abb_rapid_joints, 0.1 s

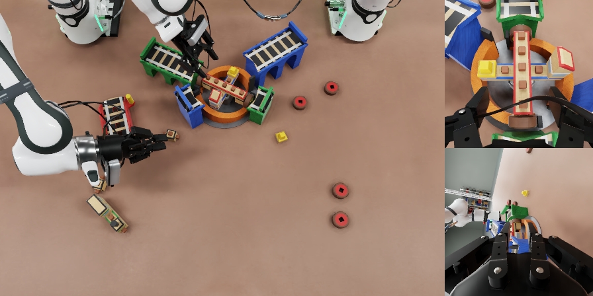R joints -16 36 33 -106 57 115 -56, 539 -162 197, -27 89 -37, 36 -26 -89, 30. L joints -74 46 -4 -74 27 88 -146, 261 -33 148, 30 55 -78, 88 -48 0, 72. Camera 859 22 1059, -33 -1 -94, 0 100 -1
T_ROB_R: MoveAbsJ [-15.5,36.5,33.0,-105.7,57.3,115.2,-56.0], vmax, fine, tool0;
T_ROB_R: g_MoveTo 30.2;
T_ROB_L: MoveAbsJ [-74.2,45.8,-3.9,-73.7,27.3,88.0,-145.7], vmax, fine, tool0;
T_ROB_L: g_MoveTo 71.6;

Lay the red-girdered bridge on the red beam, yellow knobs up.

T_ROB_R: MoveAbsJ [-8.1,16.2,28.6,-121.0,42.9,128.5,-37.1], vmax, fine, tool0;
T_ROB_L: MoveAbsJ [-70.4,22.9,-4.0,-100.8,26.4,94.2,-140.4], vmax, fine, tool0;
T_ROB_L: g_MoveTo 75.7;
